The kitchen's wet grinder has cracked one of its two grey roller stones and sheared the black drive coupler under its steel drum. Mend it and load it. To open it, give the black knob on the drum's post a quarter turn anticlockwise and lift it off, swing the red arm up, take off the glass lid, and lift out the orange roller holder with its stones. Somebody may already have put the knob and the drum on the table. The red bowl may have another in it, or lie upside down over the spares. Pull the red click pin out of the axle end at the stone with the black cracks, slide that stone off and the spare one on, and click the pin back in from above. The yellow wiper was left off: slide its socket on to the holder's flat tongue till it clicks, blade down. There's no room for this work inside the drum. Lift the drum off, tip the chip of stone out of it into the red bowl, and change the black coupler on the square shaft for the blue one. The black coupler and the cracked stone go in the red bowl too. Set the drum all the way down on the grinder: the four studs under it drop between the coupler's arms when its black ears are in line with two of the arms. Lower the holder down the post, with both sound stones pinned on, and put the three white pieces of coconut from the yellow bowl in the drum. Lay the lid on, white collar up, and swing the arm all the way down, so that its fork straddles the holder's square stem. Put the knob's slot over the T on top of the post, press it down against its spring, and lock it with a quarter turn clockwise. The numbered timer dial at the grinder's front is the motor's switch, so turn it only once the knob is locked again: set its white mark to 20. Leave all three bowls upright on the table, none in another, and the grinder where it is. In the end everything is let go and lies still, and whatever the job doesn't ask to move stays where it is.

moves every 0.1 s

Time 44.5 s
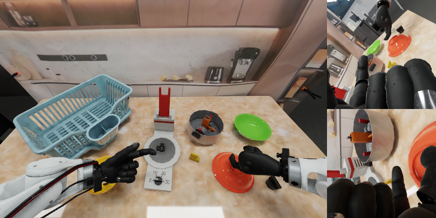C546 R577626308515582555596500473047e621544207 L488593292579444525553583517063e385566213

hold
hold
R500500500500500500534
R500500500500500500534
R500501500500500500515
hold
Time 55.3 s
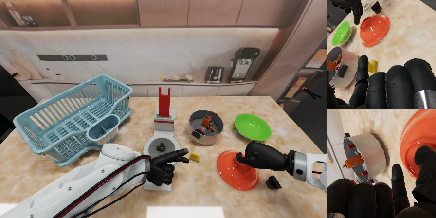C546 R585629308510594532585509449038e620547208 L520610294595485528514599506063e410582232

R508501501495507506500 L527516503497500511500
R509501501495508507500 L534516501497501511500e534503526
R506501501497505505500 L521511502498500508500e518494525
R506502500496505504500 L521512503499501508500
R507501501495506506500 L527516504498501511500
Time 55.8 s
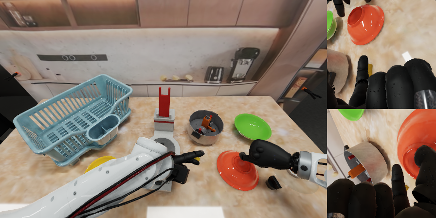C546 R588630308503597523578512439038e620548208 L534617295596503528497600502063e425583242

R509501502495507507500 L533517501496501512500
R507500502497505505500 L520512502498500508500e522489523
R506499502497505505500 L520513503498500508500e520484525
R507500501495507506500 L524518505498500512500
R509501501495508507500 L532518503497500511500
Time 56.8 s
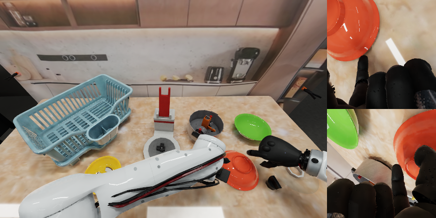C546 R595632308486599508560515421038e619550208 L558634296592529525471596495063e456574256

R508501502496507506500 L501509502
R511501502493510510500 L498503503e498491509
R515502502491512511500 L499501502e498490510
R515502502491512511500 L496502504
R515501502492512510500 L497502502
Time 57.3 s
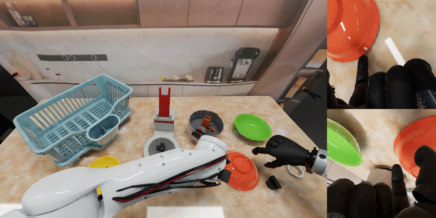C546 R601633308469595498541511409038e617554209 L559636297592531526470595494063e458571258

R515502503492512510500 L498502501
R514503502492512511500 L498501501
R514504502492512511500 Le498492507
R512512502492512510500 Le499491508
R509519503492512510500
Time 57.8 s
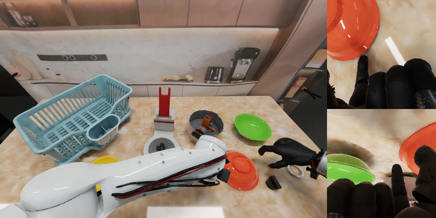C546 R607638308450586492519502402038e614559212 L558636297592531526469595494064e458570259

R502521501495507506500
R499518501499502502500
R496515501
R497512501
R498508501 Le500493506
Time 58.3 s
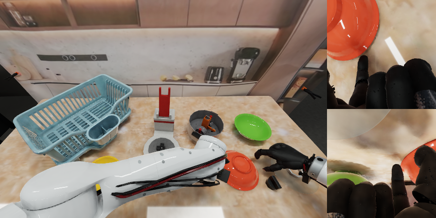C546 R607646308447584492515500401038e610564216 L558636297592531526470595494064e457569260

R497506500 Le500492506
R495505500e501498502
R494506500e501498502
R496506499
R497505500
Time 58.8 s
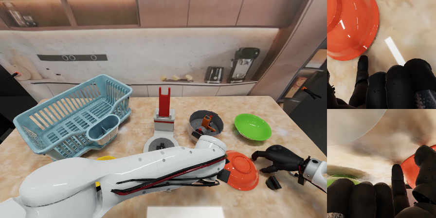C546 R605649308447584492515500401038e610565217 L558636297592531526470595494064e457568261

R497504501
R498501501
hold
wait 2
L501503500
L501506500
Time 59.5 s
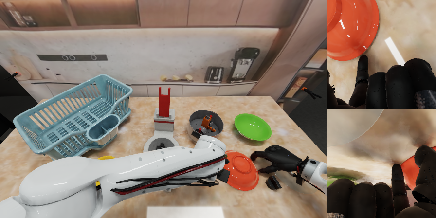C546 R604650308446584492515500401038e609565217 L558637297592531526470595494064e458567261

L501507500
L503506500
L504504500
L505502500
L505501500
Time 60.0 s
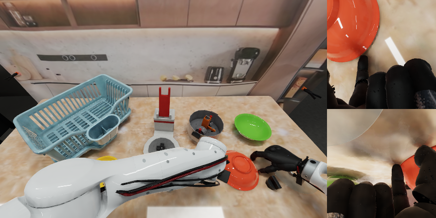C546 R604649308446584492515500401038e609565217 L560639298592531526470595494064e460567261

L506501499
L506501500
L506500500e506494502
L505500500e506494503
L503500500
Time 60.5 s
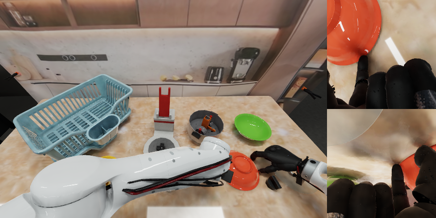C546 R604649308446584492515500401038e609565217 L562639298592531526470595494064e463566261

hold
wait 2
L502500500
L504500500
L504499500
L500500500
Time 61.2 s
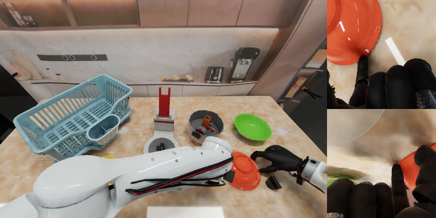C546 R605649308447584492515500401038e609565217 L563639298591531526470595494064e464565261

L500500500
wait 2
L501499500
L503498500
L504498500
L505497500
L504497500
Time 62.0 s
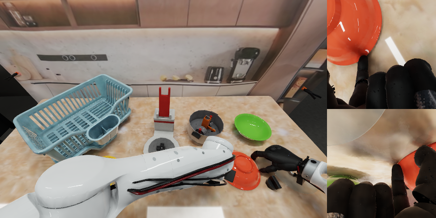C546 R605649308447584492515500401038e609565217 L564639298591532526469595494064e465565261

L504498499
L503498499
L503498499
L503498499
L503498499
L503498499
L503498499
L504496499
L505493499
L506490499
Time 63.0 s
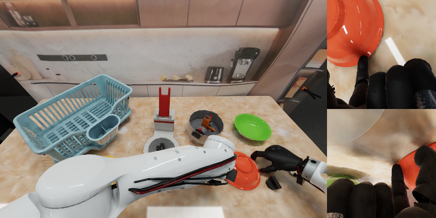C546 R604649308446584492515500401038e609565217 L565637298591531526469595494064e465565261

L504490500
L502489500
L501489500
L500493501
L499498501
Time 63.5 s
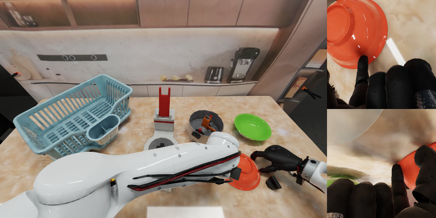C546 R604649308446584492515500401038e609565217 L566633298592531526470595494064e465564261

hold
hold
L496505500
L494510500
L495509499
L499506500
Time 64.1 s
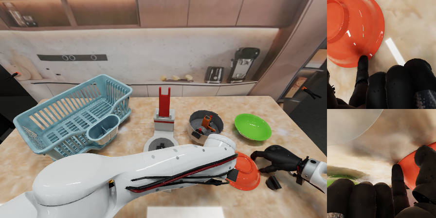C546 R604649308446584492515500401038e609565217 L564635297592531526470595494064e464565261

L502504501
L504501500
L506499499
L506498498
L506497498
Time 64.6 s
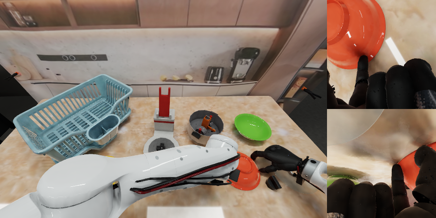C546 R604649308446584492515500401038e609565217 L566636298591531526469595494064e466564261

L506495498
L507494498
L506494499
L506495499
L505496498
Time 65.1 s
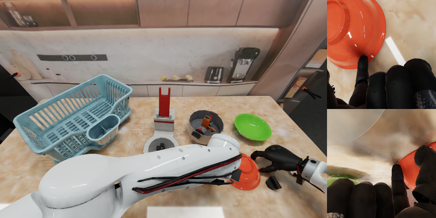C546 R605649308447584492515500401038e609565217 L566636298591532526468595494064e467564260

L505496498
L505496498
L505496498
L505496498
L505496498
L507494498
L508492498
L509491498
L509490497
L508490497
L506490498
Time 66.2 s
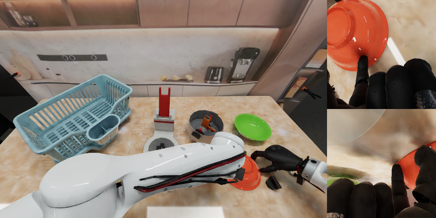C546 R605649308446584492515500401038e609565217 L568632297591531526469595494064e468563261

L504493498
L502497500
hold
hold
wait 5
R501487503500501500536 L481484497501500498500
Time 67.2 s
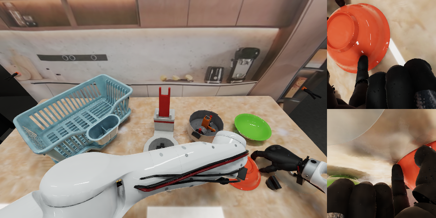C546 R605649308446584492515500401038e609565217 L569631297591531526470595494064e468563261

R503472507500501500536 L463469495501500497500
R503469512503497498515 L461471496502500493500
R500476514505493496500 L470477493503501489500
R496480514506492496500 L468484494503500489500
R499484512505495497500 L478489495502500493500
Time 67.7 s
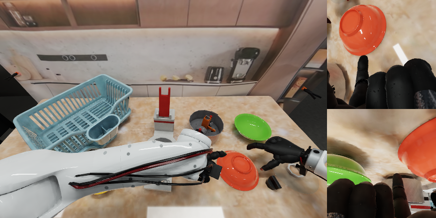C546 R602639312451587490524503403072e612561217 L550619296595517528483598498064e438566263

R499490509504494497500 L479489495502500493500
R499494508505492496500 L473486496502500490500
R498494511506491496500 L465487498502500489500e452507481
R499495508504494497500 L477490496502500492500e468507483
R500495508504495497500e500494511 L477491495502499492500
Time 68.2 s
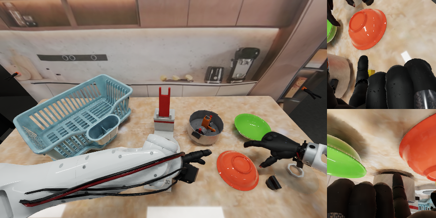C546 R600638315458590489538507408072e611561221 L537613295596501528499600502064e420567257

R499497508505492496500e500494513 L472487496503500489500
R500497508506491495500 L464488498502500489500
R501496508504495497500 L476491498501499493500
R500497508504494497500 L477491498502499493500
R499496508505492496500 L472487496503500490500
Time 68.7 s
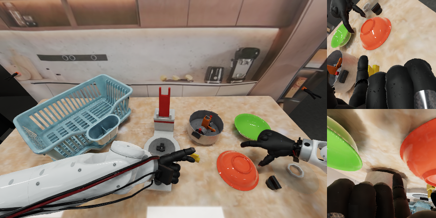C546 R599638317466594490552510415072e610560227 L523607294595483528516598506064e403564249

R498496510506492496500 L464488498503499490500
R499496508505494497500 L476491497502499493500
R499496507504494497500 L476492498502499493500e481495479
R499496508505492496500 L471488497503500490500e477493475
R498496510506491495500 L465488499502499489500
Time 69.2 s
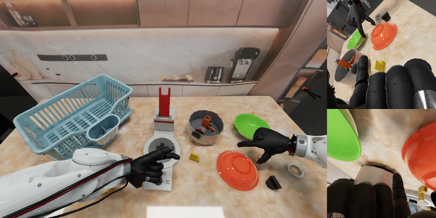C546 R596638319475597493565511425072e608559232 L508601293590465527533594511064e390560238

R499496508504494497500 L477492498501499493500
R499496507504494497500 L476492499503500493500
R499497508505492496500 L471487498505501490500
R497496509506491496500 L464490500504499491500
R499496507505495497500 L475494500502499495500
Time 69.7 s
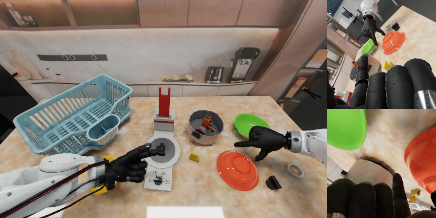C546 R594638322483598497576511436072e605558238 L494595292583450524547587516064e382553230

R499496508505492496500 L479495502509503499500
R496497510507486493500 L477492504516507499500
R494495514509485493500 L479495508517506502500
R495496513509485493500 L487498508517506505500
R495497512508485493500 L492498507517507506500
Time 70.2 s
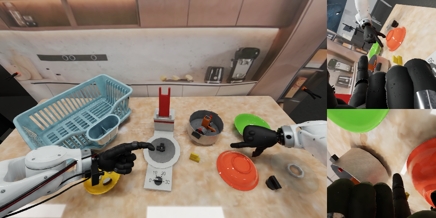C546 R591639326495600506591507460072e599557246 L486593294586450499548581533064e381550229

R495496512508485493500 L493498508516507507500
R495500512508486492500 L495498507516507506500
R495505511508486492500 L496498507517507506500
R496511501505491496500 L495498507517507506500
R501515493 L495497507517508506500
